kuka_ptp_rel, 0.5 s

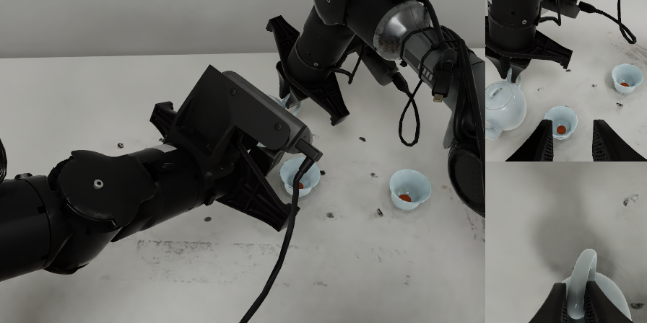R joints 21 142 -129 6 64 79, 511 -72 94, 22 21 -95, -82 -49 -29, 11. L joints -49 90 -53 -72 -6 74, 316 -22 233, 62 -58 -52, -71 -70 -6, 24. Camera 3 0 647, 58 0 -81, -2 -100 -1

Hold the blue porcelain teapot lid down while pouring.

R: PTP_REL {A1 0.15, A2 0.74, A3 1.16, A4 -0.39, A5 -1.67, A6 0.38}
R: GRIP(0.0)
L: PTP_REL {A1 0.09, A2 0.00, A3 0.20, A4 0.27, A5 0.15, A6 -0.06}
